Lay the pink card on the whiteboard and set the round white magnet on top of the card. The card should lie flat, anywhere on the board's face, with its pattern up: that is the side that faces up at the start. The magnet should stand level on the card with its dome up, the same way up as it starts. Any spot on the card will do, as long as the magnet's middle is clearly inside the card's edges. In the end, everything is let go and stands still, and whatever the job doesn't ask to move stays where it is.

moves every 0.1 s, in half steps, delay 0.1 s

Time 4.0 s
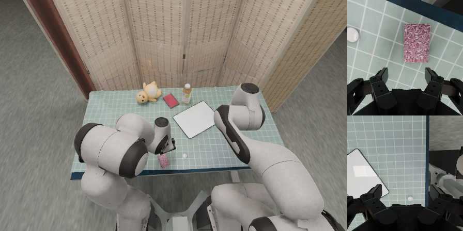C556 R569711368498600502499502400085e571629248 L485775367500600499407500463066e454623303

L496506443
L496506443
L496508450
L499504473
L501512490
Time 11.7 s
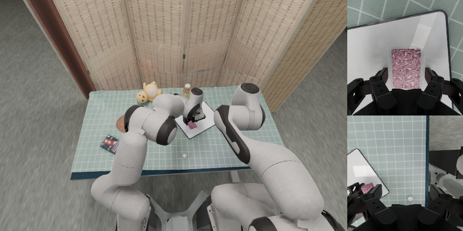C556 R569711368498600502499502400085e571629248 L533780423500600500407500463066e476652342

L489432442
L483460423
L483488427
L485508431
L493504458
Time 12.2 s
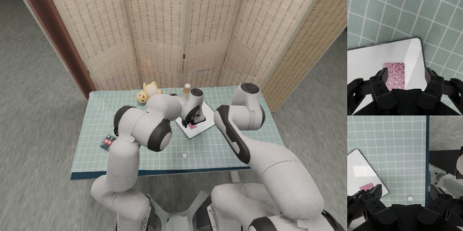C556 R569711368498600502499502400085e571629248 L530769409500600499407499463066e471640331

L490494456
L487498446
L483504423
L493500454
L492498459
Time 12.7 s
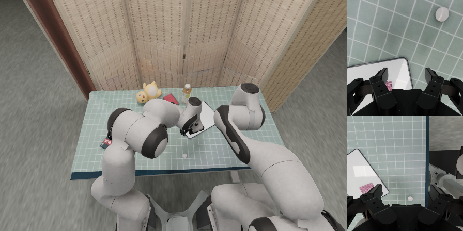C556 R569711368498600502499502400085e571629248 L526769393500600500407500463066e468634322

L489500449
L483500423
L492498452
L492498459
L489502449
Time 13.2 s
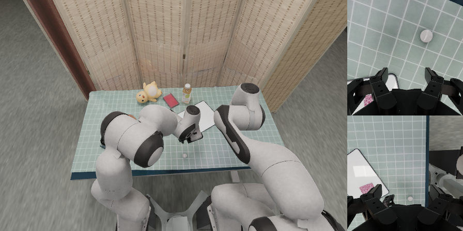C556 R569711368498600502499502400085e571629248 L524769381500600499407500463066e465629314

L484502424
L492498452
L494502467
L494506467
L492508456
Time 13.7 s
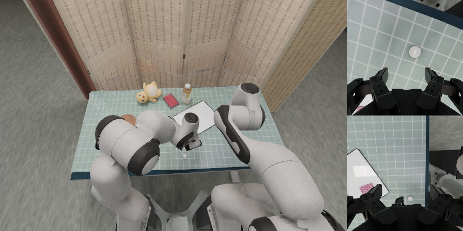C556 R569711368498600502499502400085e571629248 L521769369500600499407500463066e463626309

L494504464
L495502478
L498502488
L501508493
L503512496
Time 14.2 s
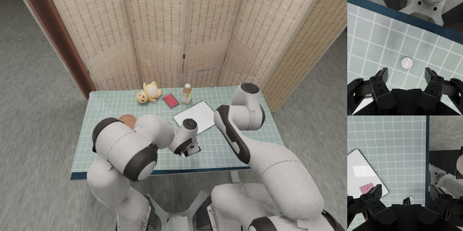C556 R569711368498600502499502400085e571629248 L519770362500600499407500463066e463625306

L501518497
L502516499
L502516499
L500516500
L500510500
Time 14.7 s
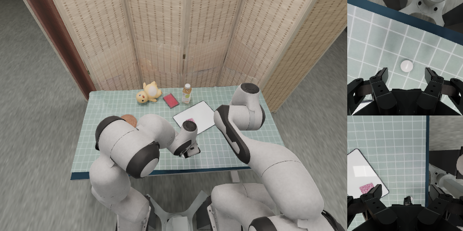C556 R569711368498600502499502400085e571629248 L519774362500600499407500463066e464626308

hold
hold
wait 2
L501512502
L499524503
L499530503
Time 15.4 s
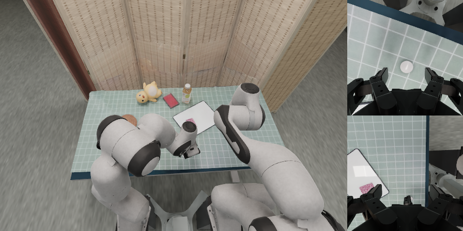C556 R569711368498600502499502400085e571629248 L519776362500600499407500463066e465627309

L499524503
L501510502
L501508502
L501514502
L501518502
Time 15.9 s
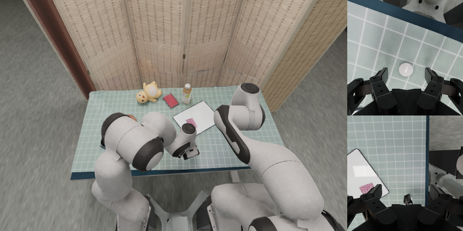C556 R569711368498600502499502400085e571629248 L519780362500600499407500463066e467629313

L501518502
L501510502
L501504502500500500460
L501500502500500500460
L500500500500500500460
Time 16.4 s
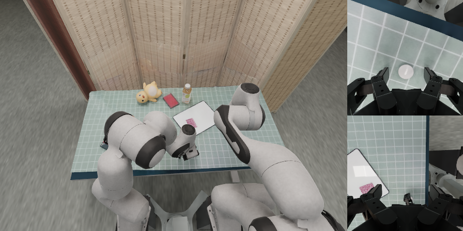C556 R569711368498600502499502400085e571629248 L519783362500600499407500463058e468630316

L500500500500500500460
L500500500500500500460
L500500500500500500465
L500502500500500500472
L500502500500500500473
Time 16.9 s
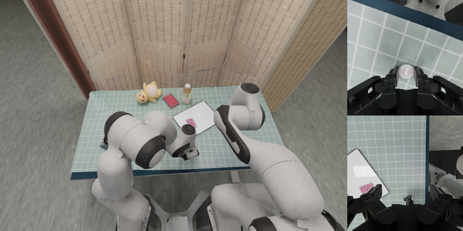C556 R569711368498600502499502400085e571629248 L519783362500600500407500463028e468630315

L501480502500500500473
L501460502
L506438528
L511436551
L516466571
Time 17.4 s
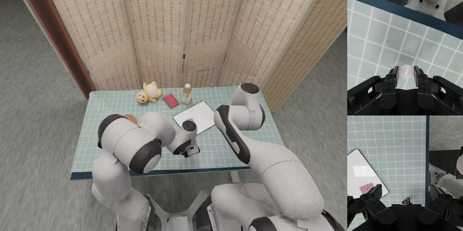C556 R569711368498600502499502400085e571629248 L520773368500600500407501463028e465628312

L519492569
L519508565
L516502568
L516496571
L517498570
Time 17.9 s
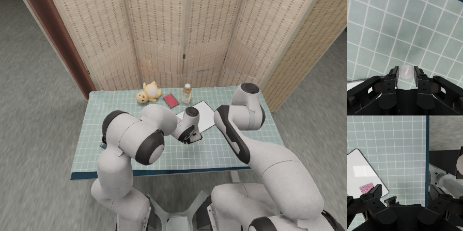C556 R569711368498600502499502400085e571629248 L524772384501600500407500463028e467631319

L519502569
L519500569
L516498568
L516500568
L518502567
